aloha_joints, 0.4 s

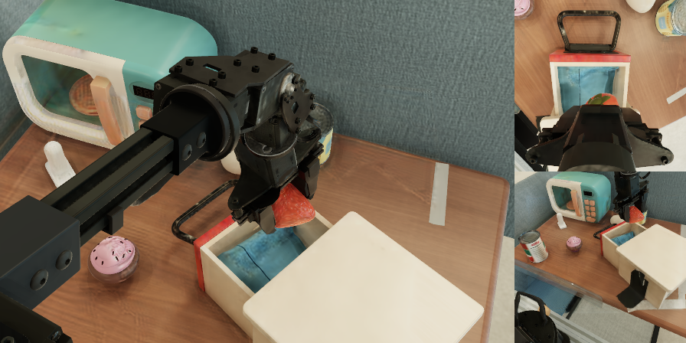R joints -7 4 13 0 63 -76, 327 -47 151, 13 -6 -99, 90 -41 14, 37. Camera 10 -153 596, 59 24 -77, 38 -93 0
[-0.123, 0.067, 0.226, 0.003, 1.104, -1.320, 0.77]

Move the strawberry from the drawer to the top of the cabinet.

[-0.227, 0.068, 0.231, 0.024, 1.086, -1.431, 0.62]
